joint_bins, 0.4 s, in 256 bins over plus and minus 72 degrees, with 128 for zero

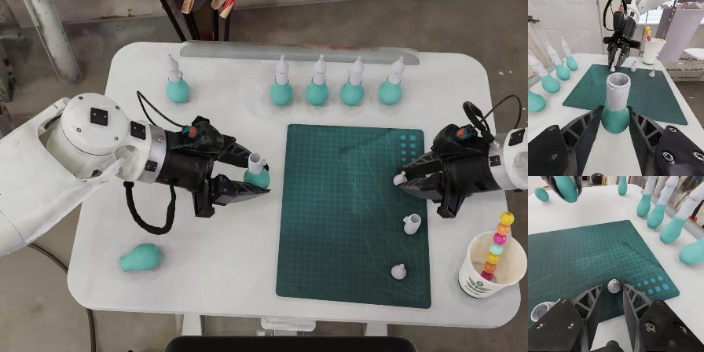R joints -31 -30 7 -79 42 8 44, 472 -177 12, 23 66 -72, 94 -33 0, 20. L joints 45 -43 -25 -84 -37 9 -49, 436 42 65, 9 -82 -56, -99 -11 0, 38. Camera 0 0 855, 49 4 -87, 3 -100 -2

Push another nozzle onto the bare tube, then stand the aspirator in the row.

130 132 132 110 134 135 123 0 128 128 128 128 128 128 128 0
